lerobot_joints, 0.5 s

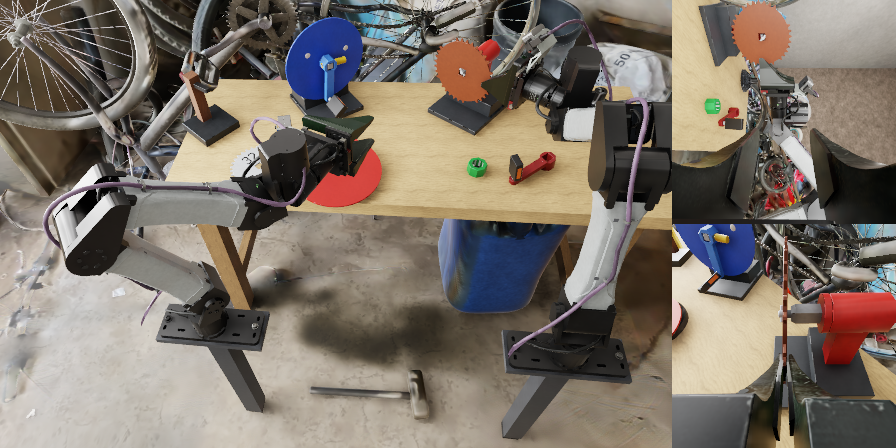R joints 0 109 68 40 -52 1, 508 -195 680, 61 79 -1, 79 -61 -2, 3. L joints -52 66 32 33 -27 -90, 275 49 736, 91 -42 0, 0 0 100, 49. Camera -410 -17 1332, 61 12 -78, 12 -99 -6
{"right_j1.pos": 0.0, "right_j2.pos": 108.9, "right_j3.pos": 68.4, "right_j4.pos": 40.0, "right_j5.pos": -52.5, "right_j6.pos": 0.6, "right_grip.pos": 4, "left_j1.pos": -52.3, "left_j2.pos": 65.5, "left_j3.pos": 32.2, "left_j4.pos": 33.4, "left_j5.pos": -27.4, "left_j6.pos": -90.0, "left_grip.pos": 57}

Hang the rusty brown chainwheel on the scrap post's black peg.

{"right_j1.pos": 0.1, "right_j2.pos": 108.9, "right_j3.pos": 68.6, "right_j4.pos": 41.5, "right_j5.pos": -56.5, "right_j6.pos": 1.6, "right_grip.pos": 0, "left_j1.pos": -52.3, "left_j2.pos": 65.5, "left_j3.pos": 32.2, "left_j4.pos": 33.3, "left_j5.pos": -27.4, "left_j6.pos": -90.0, "left_grip.pos": 57}
